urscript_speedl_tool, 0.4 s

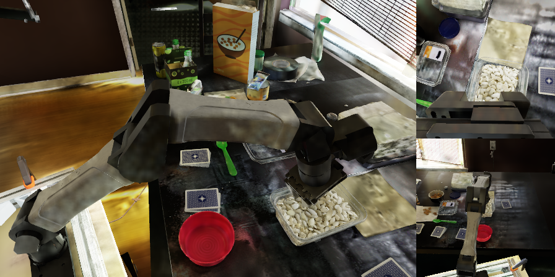R 195 494 357, 33 90 29, 50 9 -86, 23. Camera 564, -2 65 76, 100 3 0

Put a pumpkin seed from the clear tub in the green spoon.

speedl(in_tool([-0.027, 0.005, 0.037, 0.03, -0.07, 0.02]), a=5)
rq_move(175)
